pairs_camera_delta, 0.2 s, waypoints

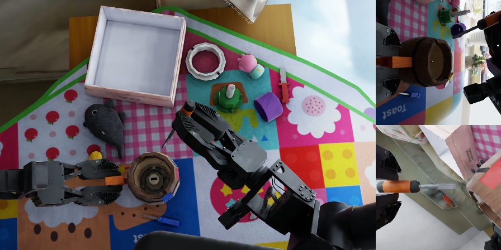R -2 -20 947, -72 -66 21, -55 37 -75, 20. L -148 116 1050, 88 2 48, 11 97 -23, 16. Camera 1115, 0 -23 -97

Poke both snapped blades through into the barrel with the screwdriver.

R: position x=-10 y=+15 z=-19 rotation rx=+5.8 ry=+6.0 rz=+2.7 grip=-20 | L: grip=-16
